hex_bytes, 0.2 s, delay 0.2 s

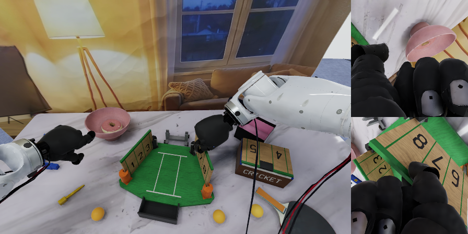R 83 448 333, -11 96 25, 99 7 16, 4, tips -46 -122 187, -37 -133 191, -50 -116 104, -25 -109 113, -14 -106 107. L -303 424 300, 14 96 26, 11 -27 95, 32, tips -23 117 209, -10 147 210, -23 116 122, -2 109 119, 11 106 111. Camera 619, -1 69 72, 100 2 0

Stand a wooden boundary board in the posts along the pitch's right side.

7F2801843800800800FFF800800800800800800800800800800800800800800800800800800800800800A52800800800800800800800800800800800800800800800
